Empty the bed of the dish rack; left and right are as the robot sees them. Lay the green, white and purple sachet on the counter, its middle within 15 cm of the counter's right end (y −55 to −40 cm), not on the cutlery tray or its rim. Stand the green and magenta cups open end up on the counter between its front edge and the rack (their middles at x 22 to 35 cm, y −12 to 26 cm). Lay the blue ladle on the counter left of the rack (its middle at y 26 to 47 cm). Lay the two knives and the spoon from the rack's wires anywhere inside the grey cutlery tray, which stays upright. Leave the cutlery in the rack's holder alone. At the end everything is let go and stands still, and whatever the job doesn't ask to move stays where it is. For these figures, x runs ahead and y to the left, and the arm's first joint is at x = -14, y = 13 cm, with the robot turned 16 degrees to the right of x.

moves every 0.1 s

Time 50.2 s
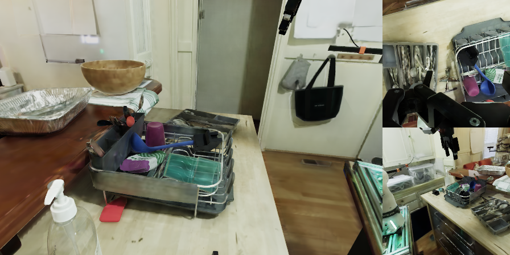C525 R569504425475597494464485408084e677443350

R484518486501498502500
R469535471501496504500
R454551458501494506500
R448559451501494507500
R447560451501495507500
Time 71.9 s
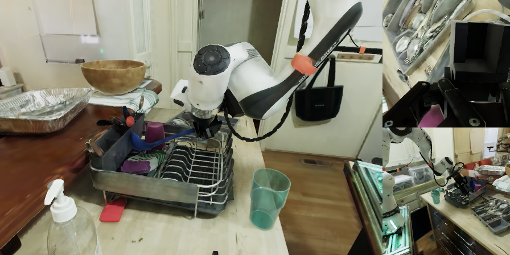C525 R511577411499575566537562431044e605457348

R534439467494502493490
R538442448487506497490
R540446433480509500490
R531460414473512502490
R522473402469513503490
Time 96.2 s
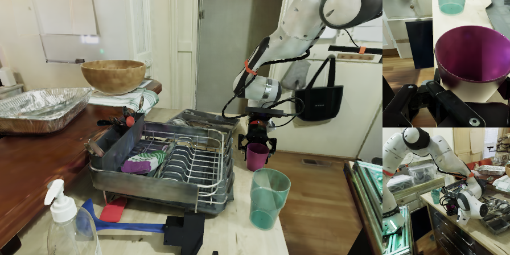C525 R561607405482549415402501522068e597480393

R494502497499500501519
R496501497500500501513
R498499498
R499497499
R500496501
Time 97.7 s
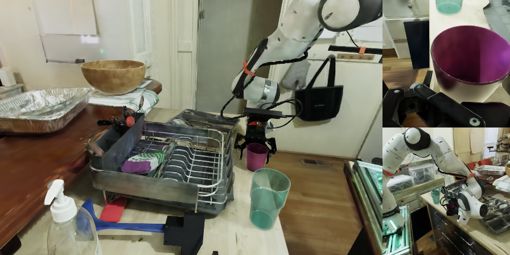C525 R560608405481549415402500521084e596481392

hold
hold
hold
hold
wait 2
R504492517
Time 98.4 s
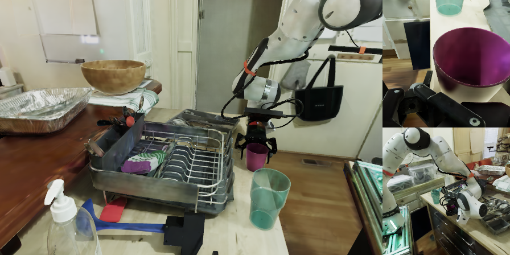C525 R560607404481548415402500522084e597480392

R508482534
R510462544
R511446548500501499500
R508428542501502498500
R505416534503502498500
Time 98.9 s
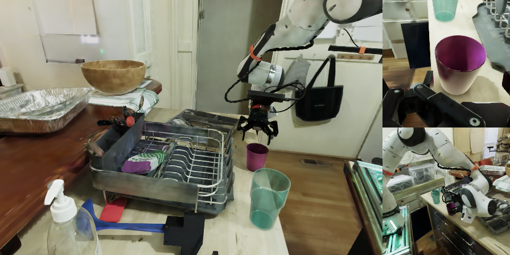C525 R562595417477549416403497524084e601476395

R486421517504503497500
R468430502505504497500
R444449483507506496500
R427465468508506495500
R414479461509508496500
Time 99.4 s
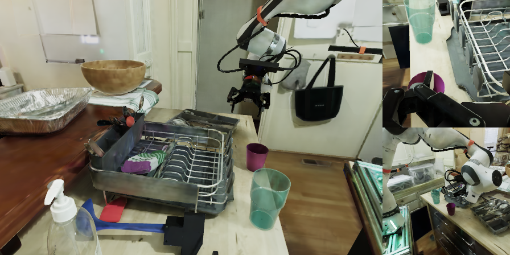C525 R546567417472555421405495531084e610462385

R407485459508510497500
R408496462508510497500
R410505467507510498500
R410520472506510498500
R408531475506509498500
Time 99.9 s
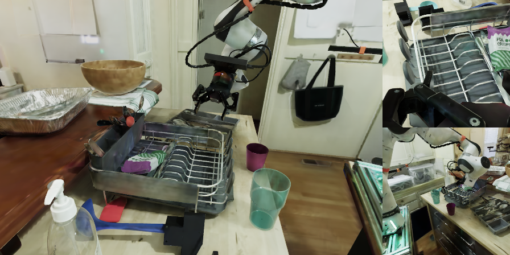C525 R515564402465561429408492539084e607459375

R405541478506508497500
R402549479506507497500
R403553478505506497500
R406554477505506498500
R422556475503504498500
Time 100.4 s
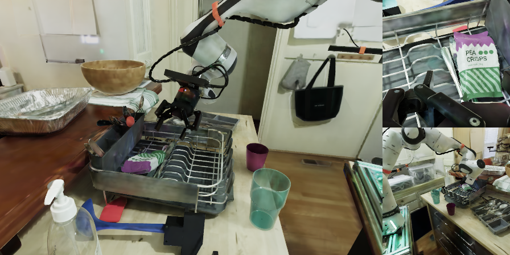C525 R482578389460566437412490546084e592472370

R437556472502503499500
R457543482
R472529493
R482516502
R486508506
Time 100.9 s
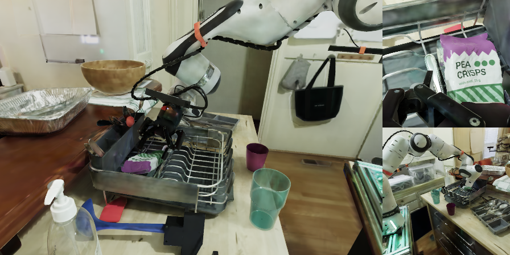C525 R472589381460568438412490546084e585482368

R488506505
R491507503
R494507501
R496506499
R498503499
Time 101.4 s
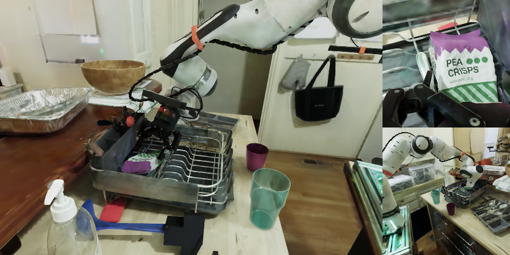C525 R469591383459568439413490548084e583485369

hold
R501498500
R501497500
R502498499
R502498499
R502498499
R498501494
R494504489
R491507487
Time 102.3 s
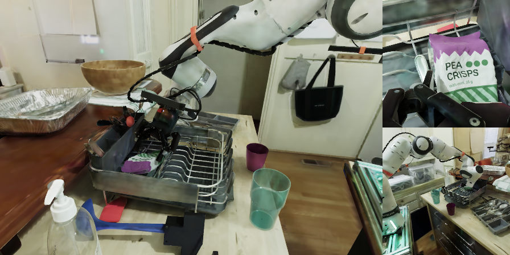C525 R468591381459567438413490548084e583486369

R490509487
R490512489
R490514490
R491515491
R491515491
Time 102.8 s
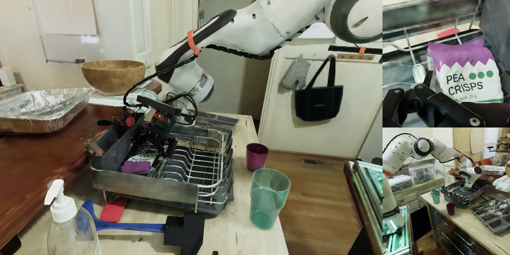C525 R465593377459567438413491548084e582488368

R493512493
R495509496
R496507498
R497506499
R497506500
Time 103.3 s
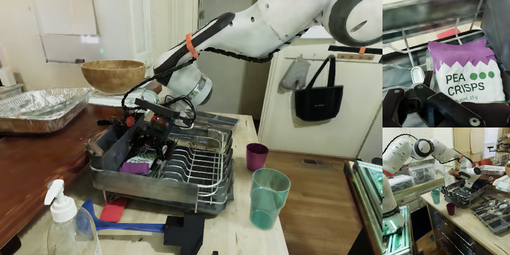C525 R464595376459567438413491548084e581489368

R498506500
R498505500501500499460
R499504500501500499460
R499503500501500499460
R500501501501500499460
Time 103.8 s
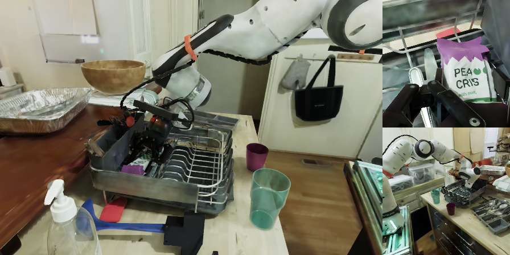C525 R463596375459567438413491548063e581490368

R501501501501500500460
R502502501500500500460
R502502501500500500460
R503502501500500500465
R502502501500500500471
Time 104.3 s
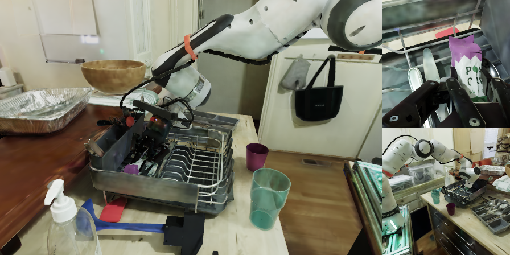C525 R463596376459567439413491548029e581490367

R502501500500500500471
R502501500500500500471
R502501500
R502501500
R502501500
R502501500
R502501500
R502501500
R502501500
R502500500
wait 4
R506485500
R511470499
R521453506500501500490
R529437512
R539429524500504500490
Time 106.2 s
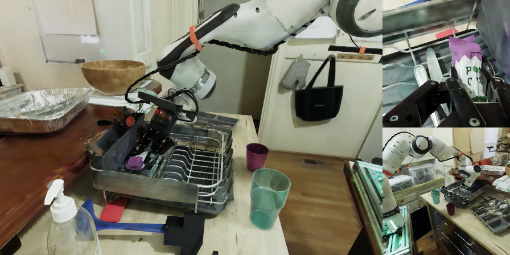C525 R466591378457568440414491550029e583485367

R549426532500505500490
R556440547499509499490
R559453558498511499490
R560467568498514500490
R558475574498515500490
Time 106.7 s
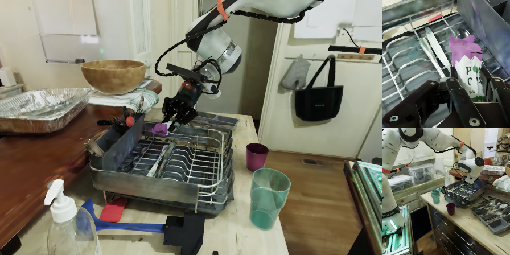C525 R485574404449569449424490564029e596467371

R555479577498515501490
R550478577498516501490
R546478577499516502490
R544477577499516503490
R543480577498517503490
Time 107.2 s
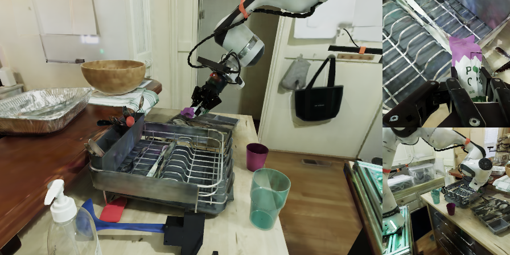C525 R504572434441570461438491578029e604463378

R542484577498517504490
R543490577498518504490
R542495577498518504490
R543504577499518503490
R542511579499518503490
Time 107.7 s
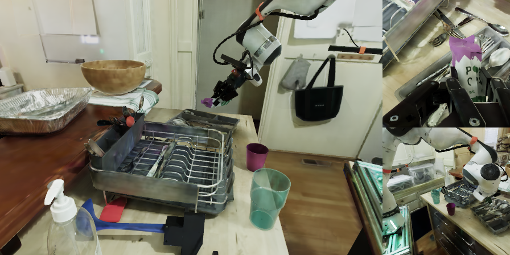C525 R527573467431569478462491592028e609464388

R541516580500518502490
R540519584501518502490
R539519586501518502490
R538520588501518502490
R536522586501517502490
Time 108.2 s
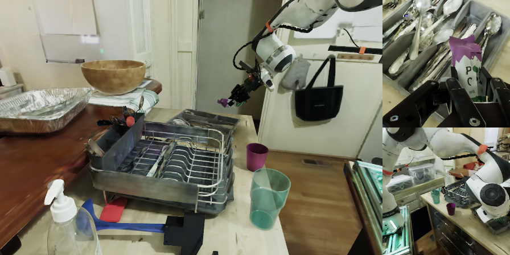C525 R546582493428569495485491598028e611470399

R533524584501517502490
R521533570500513502490
R510541557500510502490
R497551541499505502490
R488557530499502503490
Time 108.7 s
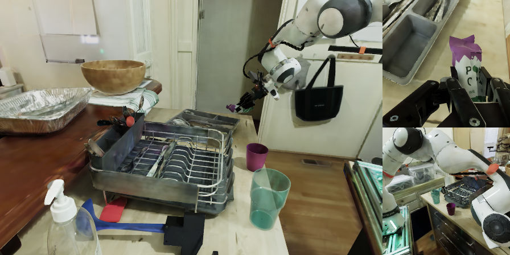C525 R561600515429570508502491600028e611485411

R483547522500501503490
R483534518501500503490
R483514516502499503490
R484501514502499503490
R487501510501499503490
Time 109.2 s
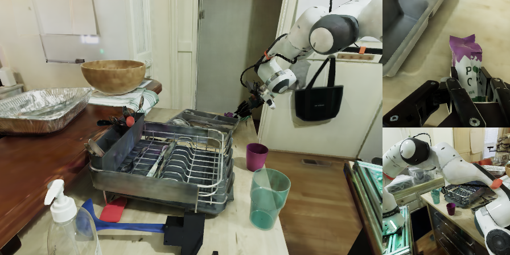C525 R560610518429569508503491600028e611495416

R488501509
R488501508
R488501508
R490501507501499502540
R493501505500499501540
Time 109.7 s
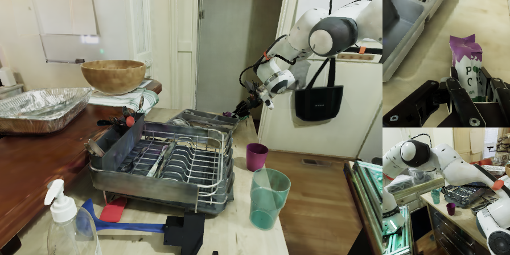C525 R558611519427568508502491600032e611497417

R496501503500500501540
R497499501500500500540
R498496501500500500532
R499493501500500501524
R499493501500500501515
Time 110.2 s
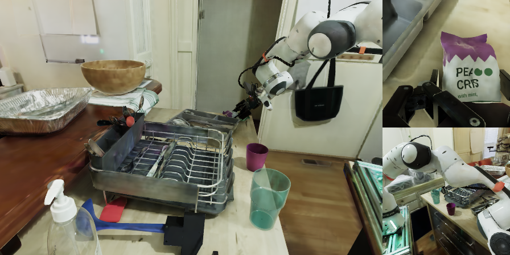C525 R557612520427568508502490600075e611499418

R500494501500501501506
R500495500
R500496499
R500496498
R500496498
R500496498
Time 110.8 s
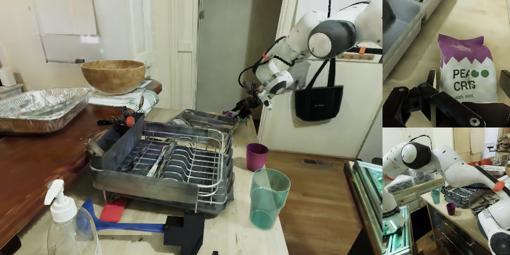C525 R557611520427567509502490599078e611498418

R501498498
R501499497
R501500497
R501500497
R500500498
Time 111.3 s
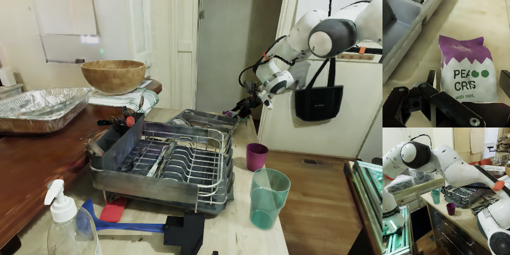C525 R557611520427567509503490599078e612498418

hold
hold
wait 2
R513487498500499499500
R526473495
R523453485502494496492
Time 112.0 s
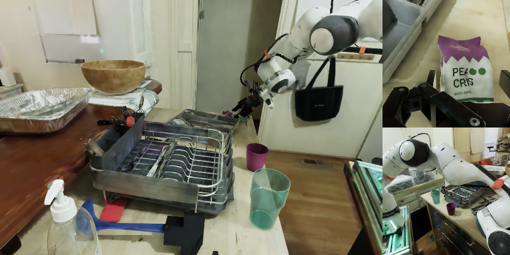C525 R558609520427567509504491599078e612496417

R516437474503488493492
R497428458505482491484
R484425447506478488490
R469441432507476486485
R461458423508475485493
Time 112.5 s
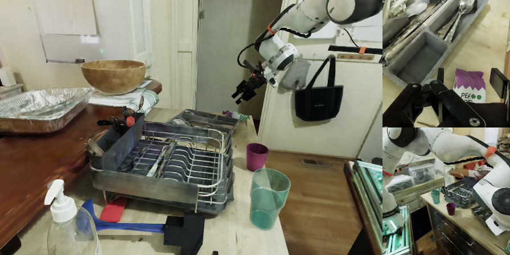C525 R556584510432573502485484598059e613476406

R456476417508475484487
R454487416509475483493
R454492418510474482487
R454491421511474482493
R454489424511475483488
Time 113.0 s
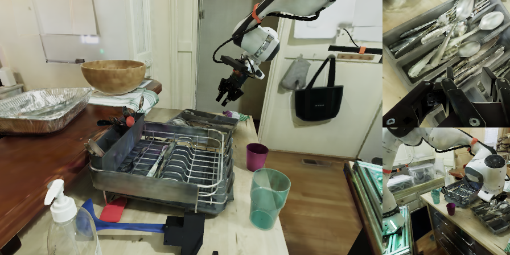C525 R532577474450586489448480583038e607464386

R454488427511476483493
R454487429512476483487
R454488432512476483493
R453490433512477484490
R451491435512477484495
